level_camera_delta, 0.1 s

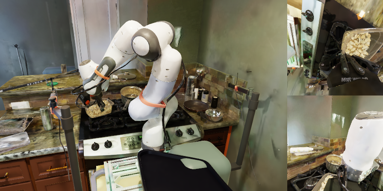R -262 520 1072, 14 94 30, -58 -17 79, 3. Camera 653, 0 37 93, 100 0 0

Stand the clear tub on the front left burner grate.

R508517503502503499497
